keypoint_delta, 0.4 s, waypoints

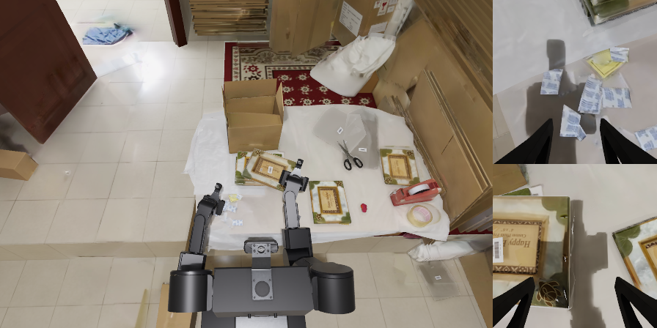R 235 1200 711, 17 78 60, 94 5 -33, 80. L -136 1260 612, 16 83 54, 93 5 -35, 46. Camera 1344, 0 83 55, 100 0 0

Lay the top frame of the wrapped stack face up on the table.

R480510563508519479497511476 L519502537499523438498526459
